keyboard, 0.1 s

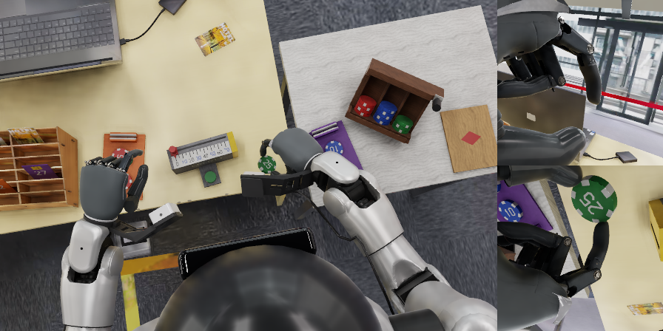R 46 1166 195, -36 93 -10, -43 -6 90, 35, tips 47 110 107, 43 149 124, 16 103 60, 2 115 66, -20 114 63. L -198 998 174, 33 59 74, 2 78 -63, 28, tips 57 -115 106, 45 -150 111, 21 -111 51, 1 -118 56, -19 -119 54. Camera 1260, 0 99 16, 100 0 0

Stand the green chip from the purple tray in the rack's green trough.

R> a24 r12 s4 q5 j3 x21 L> d22 f7 s12 e7 j5 x2
